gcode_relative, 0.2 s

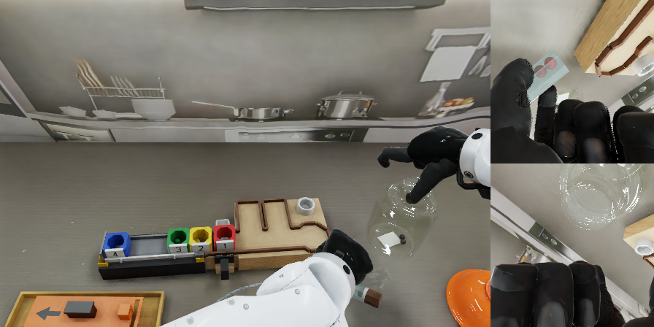R 546 -317 209, -2 14 -99, -98 -18 0, 72, tips -41 -113 180, -45 -204 179, -13 -137 112, 2 -131 102, 13 -132 90. L 405 -192 82, -3 -20 -98, 87 -49 7, 22, tips 2 133 182, 0 170 180, 2 139 117, 13 138 107, 27 128 86. Camera 73 -8 682, 73 0 -68, 1 -100 1

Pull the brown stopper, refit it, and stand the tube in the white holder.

T1 G91 G1 X-10.8 Y26.2 Z2.8 A5.3 B0.7 C-0.5 S65.3
T1 M100 (thumb) 2.1 -1.7 0.1
T1 M100 (index) 4.7 4.6 0.7
T2 G91 G1 X5.6 Y24.9 Z12.6 A-3.2 B1.3 C4.6 S0.0
